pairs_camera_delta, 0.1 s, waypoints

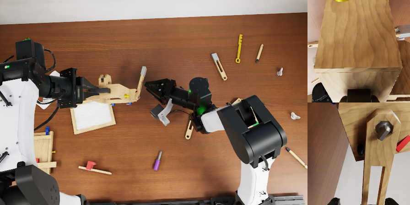R -16 -53 870, -91 -32 28, -16 -36 -92, 31. L -170 -32 733, 66 5 75, -3 -99 10, 14. Camera 896, 0 -37 -93

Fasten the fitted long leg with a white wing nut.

R: position x=+15 y=+4 z=-14 rotation rx=+1.7 ry=-0.6 rz=-0.3 grip=+1 | L: position x=+0 y=+0 z=+0 rotation rx=-0.1 ry=+0.3 rz=+0.0 grip=-14
